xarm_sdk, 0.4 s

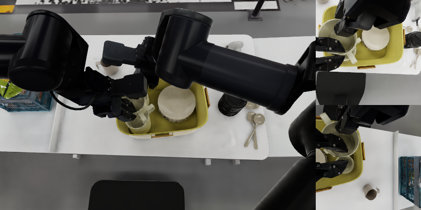R 422 -90 234, 2 44 -90, 100 -4 1, 20. L 339 -87 235, 2 -29 -96, -100 -3 -1, 7. Camera 141 -202 845, 35 5 -94, -1 -100 -5
right.set_servo_cartesian([422.2, -89.9, 234.1, 179.7, -26.1, 88.0])
right.set_gripper_position(173)
left.set_servo_cartesian([339.2, -87.2, 234.5, -179.7, -16.8, -88.2])
left.set_gripper_position(63)

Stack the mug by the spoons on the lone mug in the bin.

right.set_servo_cartesian([420.9, -105.3, 262.8, 179.7, -26.0, 87.9])
right.set_gripper_position(179)
left.set_servo_cartesian([339.3, -87.9, 235.0, -179.6, -17.0, -88.2])
left.set_gripper_position(0)
